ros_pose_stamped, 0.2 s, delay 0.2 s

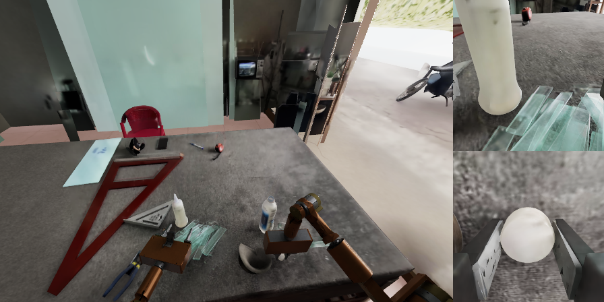R 475 -211 21, 0 0 -100, 6 -100 0, 27. L 544 198 87, 96 -21 -18, -21 -98 1, 84. Base. Camera 117 4 785, 82 1 -58, 1 -100 0
right_pose: {position: {x: 0.4751, y: -0.2114, z: 0.0206}, orientation: {x: -0.999, y: -0.032, z: -0.001, w: 0.000}}
right_gripper: {position: 0.0267}
left_pose: {position: {x: 0.5436, y: 0.1976, z: 0.0872}, orientation: {x: 0.762, y: -0.079, z: 0.638, w: 0.071}}
left_gripper: {position: 0.0840}
base: {forward: 0.0000, left: 0.0000, turn_left: 0.000}

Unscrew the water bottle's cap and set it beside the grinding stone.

right_pose: {position: {x: 0.4742, y: -0.2115, z: 0.0128}, orientation: {x: -0.999, y: -0.032, z: -0.002, w: 0.000}}
right_gripper: {position: 0.0198}
left_pose: {position: {x: 0.5441, y: 0.2305, z: 0.0852}, orientation: {x: 0.764, y: -0.064, z: 0.640, w: 0.053}}
left_gripper: {position: 0.0838}
